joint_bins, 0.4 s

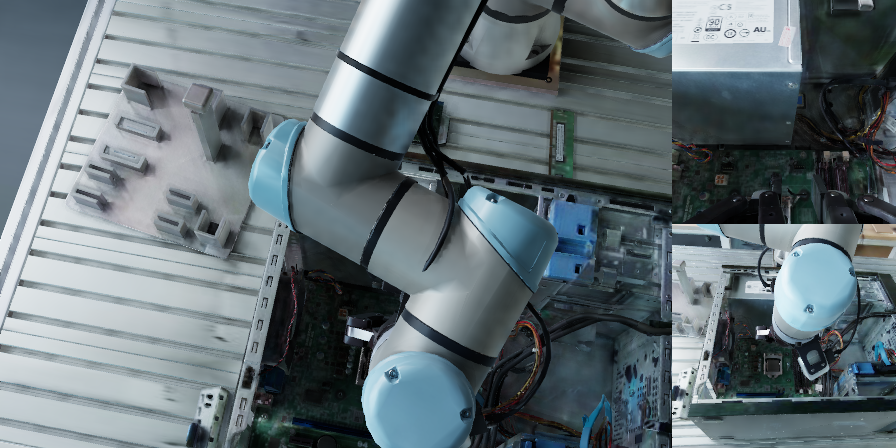R joints 70 -71 106 -101 -98 -17, 448 -57 79, -43 0 -91, 0 100 0, 28. Camera 667 -99 896, -37 -7 -93, -19 98 0

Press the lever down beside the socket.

122 108 150 107 133 120 81
